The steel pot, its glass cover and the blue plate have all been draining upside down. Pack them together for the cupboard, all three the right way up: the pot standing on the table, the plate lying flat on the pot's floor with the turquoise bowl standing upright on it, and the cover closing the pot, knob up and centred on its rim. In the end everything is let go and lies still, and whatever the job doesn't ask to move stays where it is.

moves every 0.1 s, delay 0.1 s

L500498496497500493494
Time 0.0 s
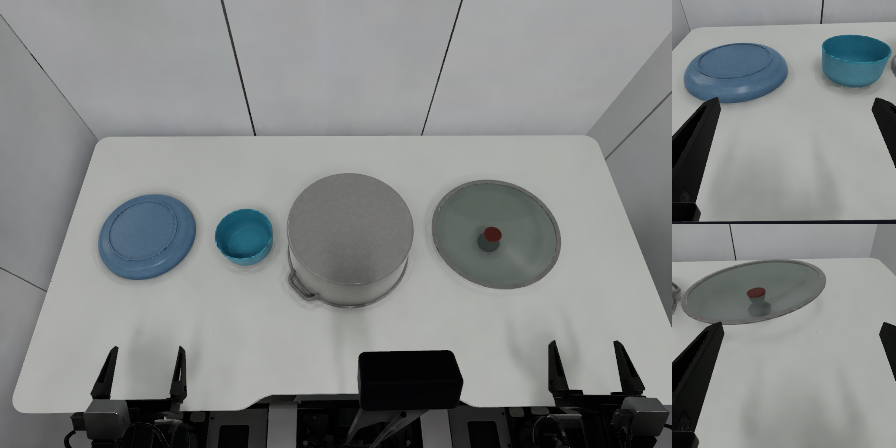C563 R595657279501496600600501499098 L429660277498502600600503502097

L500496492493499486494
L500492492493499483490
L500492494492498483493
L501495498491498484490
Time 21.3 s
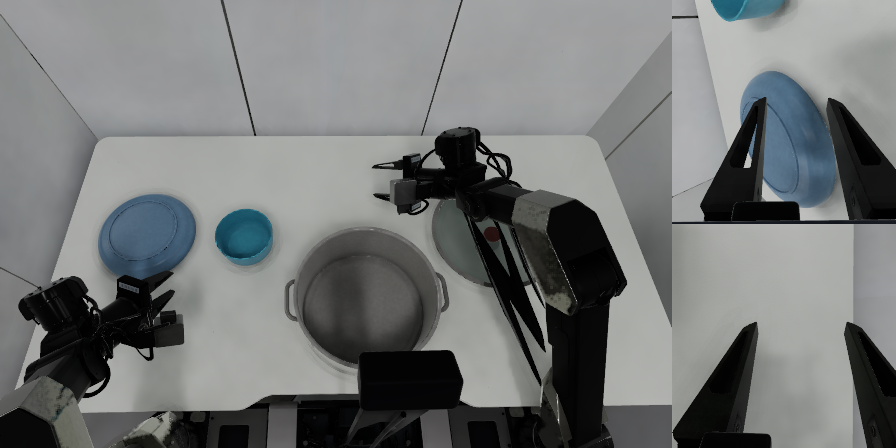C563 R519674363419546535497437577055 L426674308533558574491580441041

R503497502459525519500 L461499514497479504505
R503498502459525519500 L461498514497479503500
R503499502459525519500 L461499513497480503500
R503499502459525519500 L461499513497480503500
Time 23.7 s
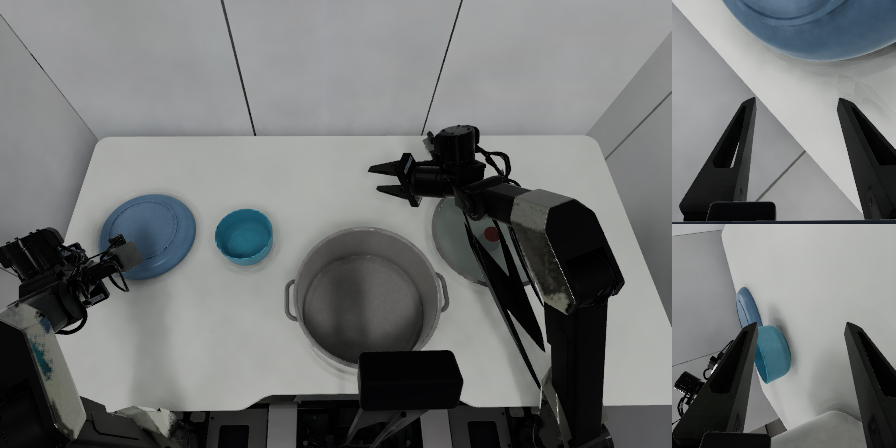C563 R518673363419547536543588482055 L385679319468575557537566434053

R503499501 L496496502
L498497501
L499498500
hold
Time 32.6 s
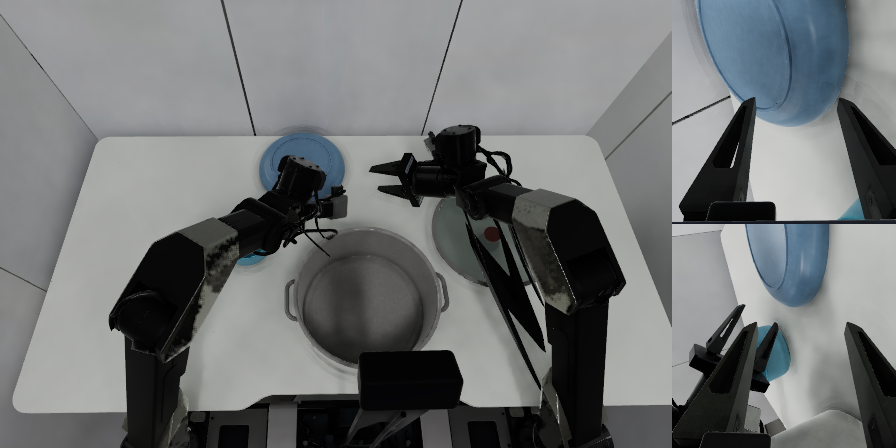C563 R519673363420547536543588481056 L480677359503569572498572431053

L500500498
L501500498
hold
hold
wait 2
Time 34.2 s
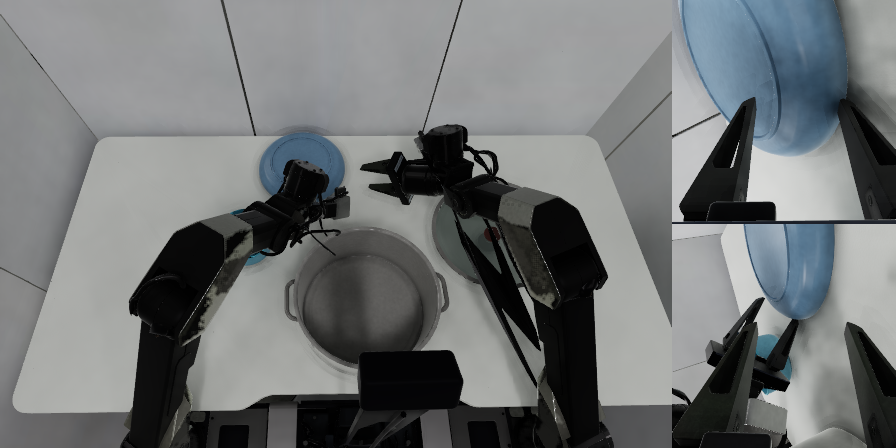C563 R514676366419547536543588481056 L482684363503568573498573432053

R490506507 L498509506
R489505506 L498509507
R490508504 L498509508
R492507504 L498509508
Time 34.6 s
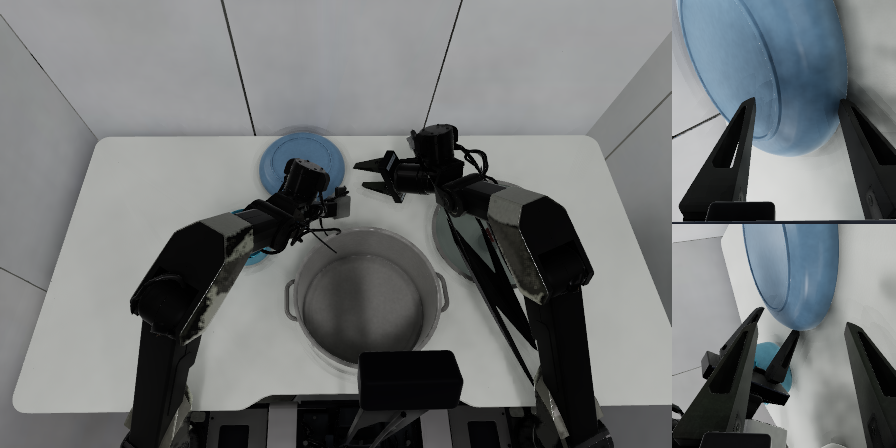C563 R511677369419546537542589482056 L482685363503569573497573431053

R493506504 L498509509
R493506504 L498509509
R492506503 L497509510
R494505502 L497509510
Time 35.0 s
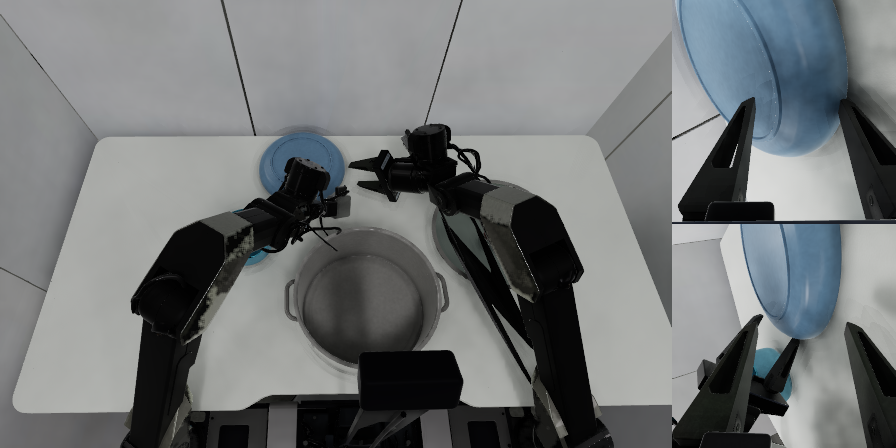C563 R509679370419546537542589482056 L482685363503569572497572431054

R496504501 L497509510
R498502500 L497509510
R499502500 L497509510
R499502500 L497509510
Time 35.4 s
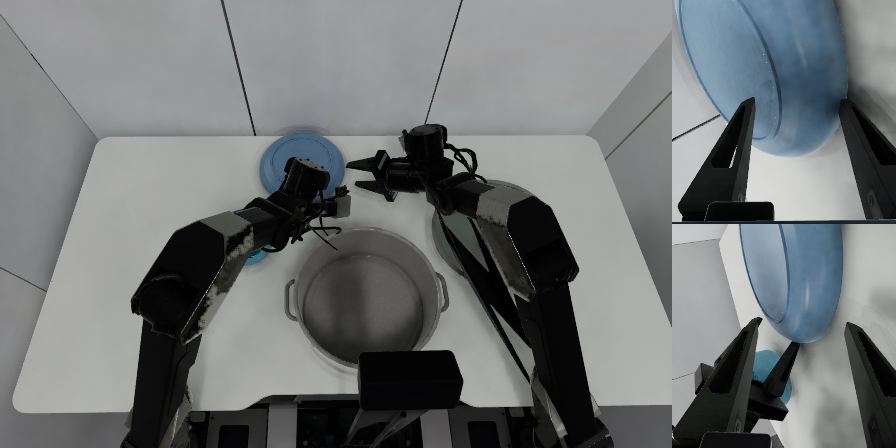C563 R508679371419546537542589482056 L482685363503569572497572431054

R499502500 L497509510
R499502500 L497509510
R499502499 L497509510
L497509510
L497509510
L497509509
L497509509
L497509510
L497509510
R496501503501500502500 L499494510
R492503506502500504500 L501479511
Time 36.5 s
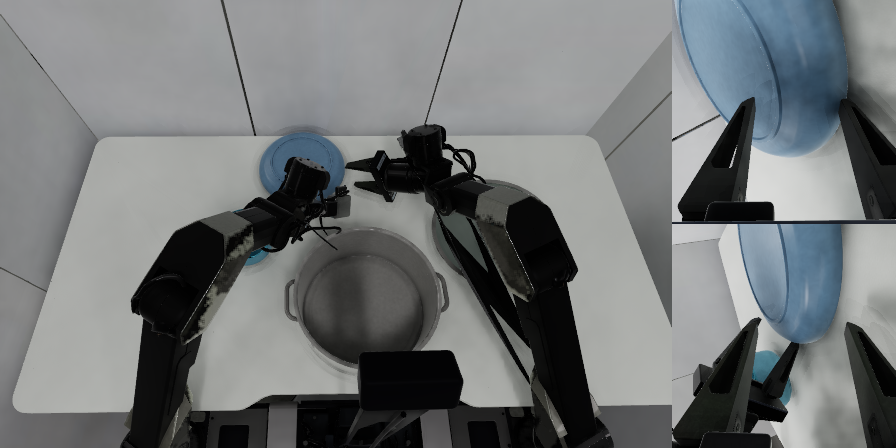C563 R507679371419545537542589482056 L482685363503570571496572430054

R494505504 L500480511
R492507503500499502500 L500474513504499498500
R488503505501500504500 L499469514504499498500
R483502507502500505500 L499473514505498497500
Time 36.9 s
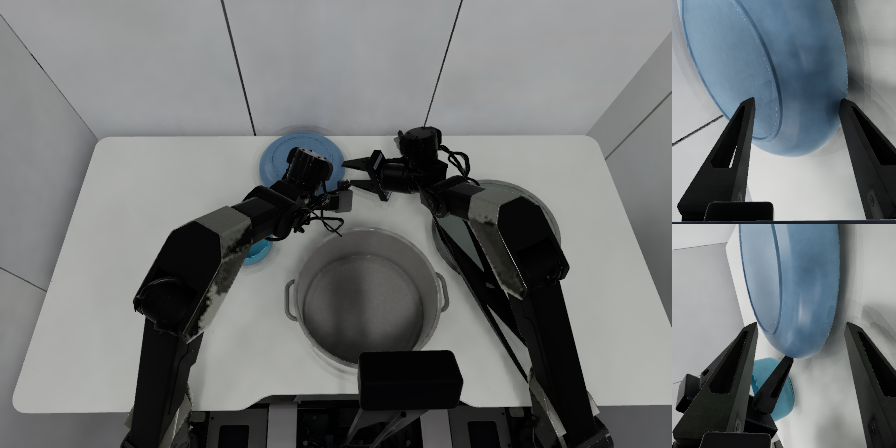C563 R504681373418542539538591483056 L483681364502573569495569427054

R481503507503499505500 L498481513505498497500
R481502508502499503500 L497488511505498498500
R481502508 L497492511504498499500
R488495505501499502500 L493483500504498499500
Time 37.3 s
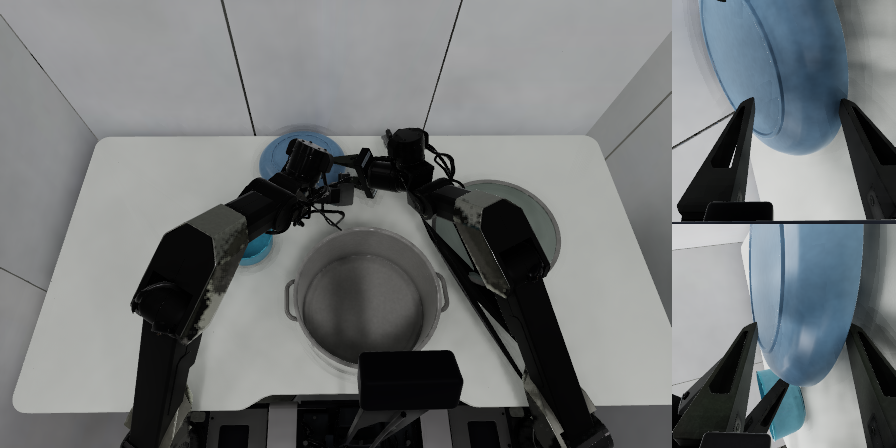C563 R497681376415536539533593486056 L483677364503572569495569428054

R496489501502499504500 L489473488504498498500
R501489500502500504500 L490473484503499498500
R500482500504500507478 L483469483
R499475501505500510478 L475465483
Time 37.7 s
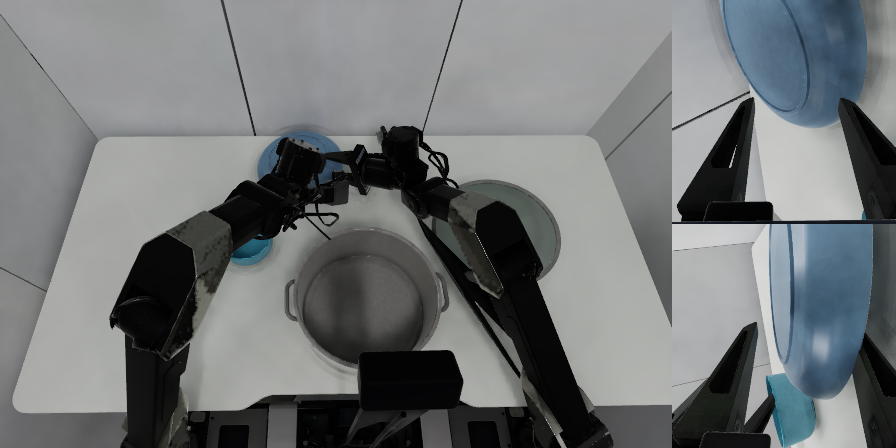C563 R495678377414531540528595487051 L480669361503569572498572431054

R496468502506500511468 L481475489
R494466503506499511479 L491486497
R494464502506499509475 L498499499
R496464502505500508480 L500503500
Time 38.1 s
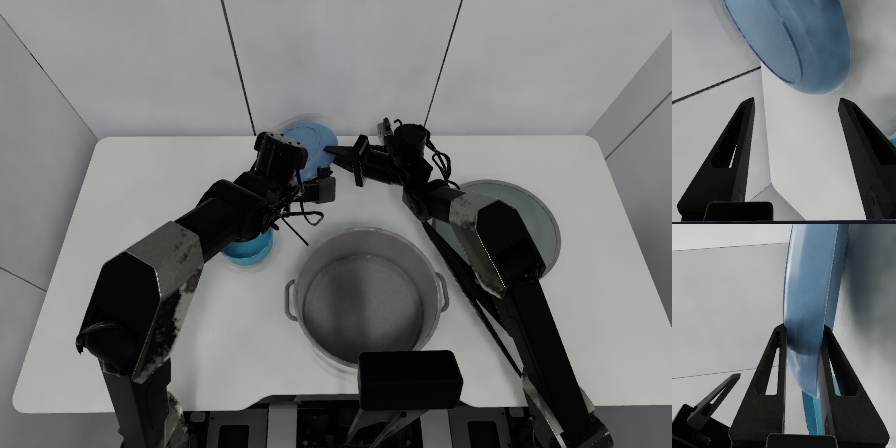C563 R493668378410516542514599493019 L474660357502568573499573432054

R497465501503500505483 L500502500
R498468500502499501485 L500502500
R499474499501499500487
R500483500500500500489
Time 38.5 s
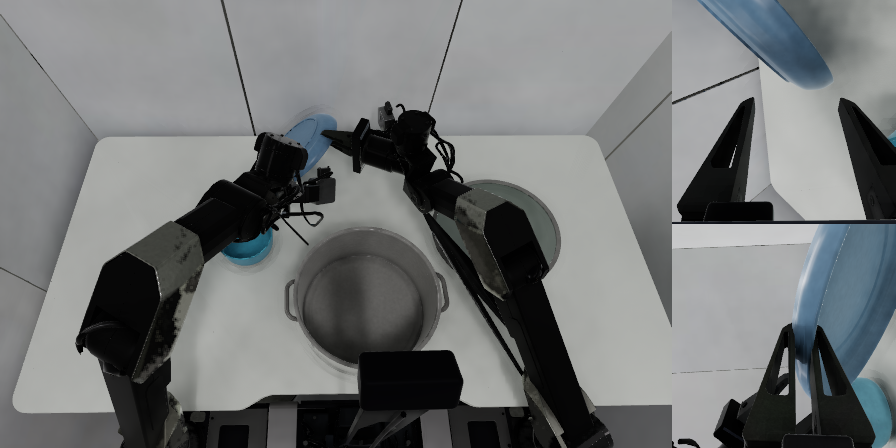C563 R492655378410509542508600496010 L475661357503568573499573432054

R501489499500500500491
R501490499500499500492
R501489499500499500492
R501487499
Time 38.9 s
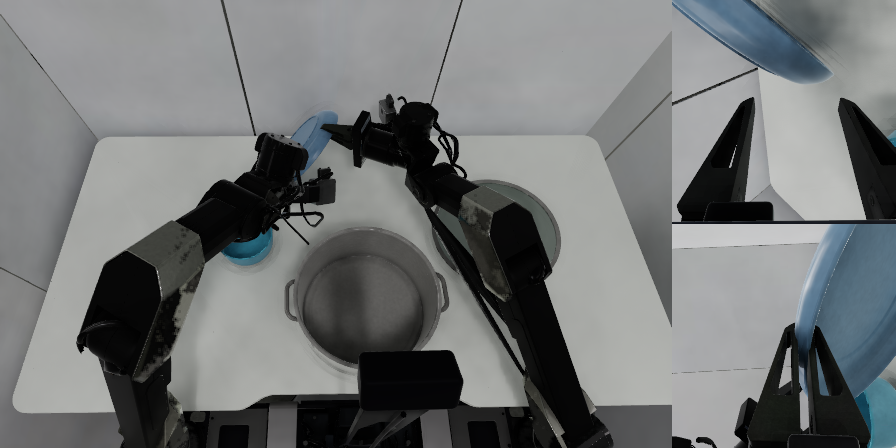C563 R492652378410509542508600496008 L475661357503569573498573431054

R501485498
R502483498
R502483498
R501484499
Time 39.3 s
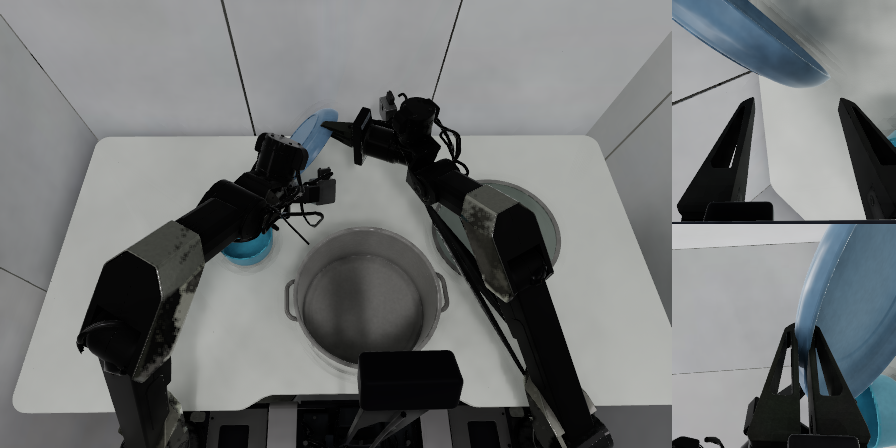C563 R492650378410510542509599495008 L475661357503569573498573431054

R501488499
R501491499
R501493499
R501494499
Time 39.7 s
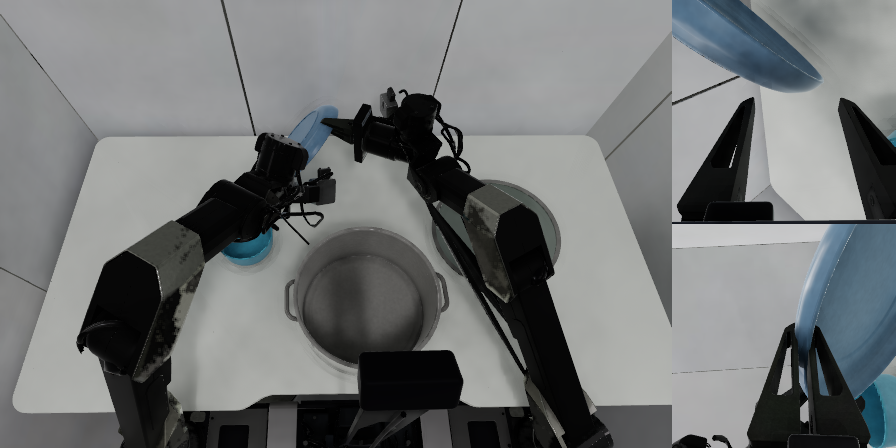C563 R492647378410510542509599495008 L475661357503569573498573431054

R501494499
R501494499
R501495500
R500497500
